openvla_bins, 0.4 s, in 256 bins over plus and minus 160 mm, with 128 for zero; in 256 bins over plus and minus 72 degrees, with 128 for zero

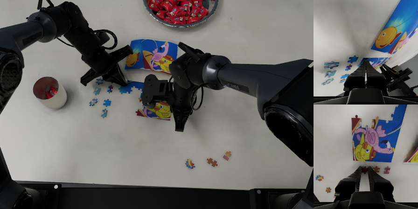R 64 12 734, 1 38 92, 14 -92 37, 19. L -95 -66 761, 55 51 67, 82 -48 -30, 0. Camera 704, 0 -36 -93

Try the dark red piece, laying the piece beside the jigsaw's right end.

128 128 128 128 127 128 78 128 128 128 128 128 128 0
